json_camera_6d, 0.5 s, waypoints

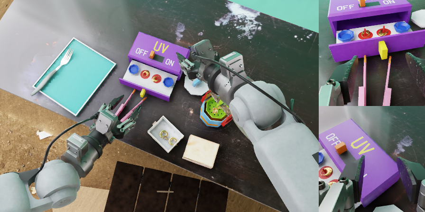R 69 -148 816, -39 -49 78, 87 -48 14, 39. L -81 -10 845, 48 -61 63, 85 50 -17, 53. Camera 863, 0 -29 -96
{"right": {"position": [0.069, -0.148, 0.816], "rotation": [-0.306, -0.730, -0.611, 0.867, -0.479, 0.139], "gripper": 0.039}, "left": {"position": [-0.081, -0.010, 0.845], "rotation": [0.211, -0.618, -0.757, 0.849, 0.499, -0.171], "gripper": 0.053}}

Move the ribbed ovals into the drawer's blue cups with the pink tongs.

{"right": {"position": [0.119, -0.095, 0.738], "rotation": [-0.295, -0.634, -0.715, 0.826, -0.545, 0.143], "gripper": 0.040}, "left": {"position": [-0.109, 0.015, 0.852], "rotation": [0.153, -0.464, -0.873, 0.784, 0.594, -0.178], "gripper": 0.054}}
